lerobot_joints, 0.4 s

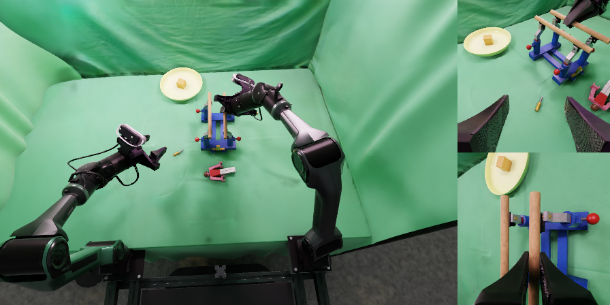R joints 17 116 -94 34 43 5, 464 -50 136, 34 52 -79, 0 -84 -55, 12. L joints 1 76 -31 82 -35 -62, 319 183 155, 67 -54 -50, -62 -78 1, 69. Camera -89 -36 883, 45 -2 -89, -3 -100 1
{"right_j1.pos": 17.4, "right_j2.pos": 116.3, "right_j3.pos": -94.3, "right_j4.pos": 33.9, "right_j5.pos": 43.4, "right_j6.pos": 5.4, "right_grip.pos": 12, "left_j1.pos": 1.2, "left_j2.pos": 75.7, "left_j3.pos": -30.9, "left_j4.pos": 81.8, "left_j5.pos": -35.5, "left_j6.pos": -62.4, "left_grip.pos": 70}

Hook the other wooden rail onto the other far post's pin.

{"right_j1.pos": 17.2, "right_j2.pos": 117.2, "right_j3.pos": -94.2, "right_j4.pos": 34.8, "right_j5.pos": 42.9, "right_j6.pos": 4.4, "right_grip.pos": 0, "left_j1.pos": 1.2, "left_j2.pos": 75.7, "left_j3.pos": -30.9, "left_j4.pos": 81.8, "left_j5.pos": -35.5, "left_j6.pos": -62.4, "left_grip.pos": 70}
